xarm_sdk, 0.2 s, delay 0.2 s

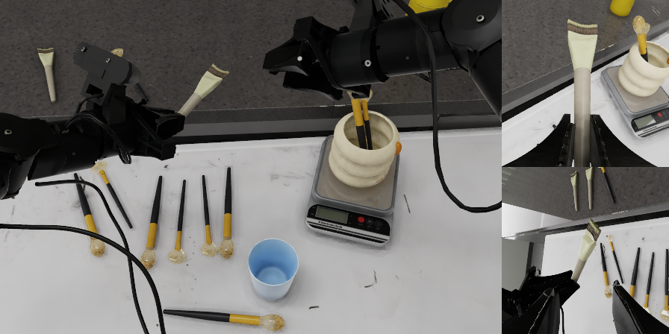R 435 -62 327, 40 76 -51, 14 -60 -79, 38. L 425 83 251, 59 -63 -50, -64 -75 17, 11. Camera 8 -8 717, 59 -2 -81, -4 -100 0
right.set_servo_cartesian([435.0, -62.4, 327.0, -122.6, -20.3, -15.2])
right.set_gripper_position(320)
left.set_servo_cartesian([425.5, 82.6, 251.2, 161.0, -57.7, -24.5])
left.set_gripper_position(90)

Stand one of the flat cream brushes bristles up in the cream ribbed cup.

right.set_servo_cartesian([428.7, -28.2, 313.3, -119.1, -9.9, -13.0])
right.set_gripper_position(321)
left.set_servo_cartesian([393.6, 69.1, 259.4, 151.1, -62.2, -19.3])
left.set_gripper_position(0)
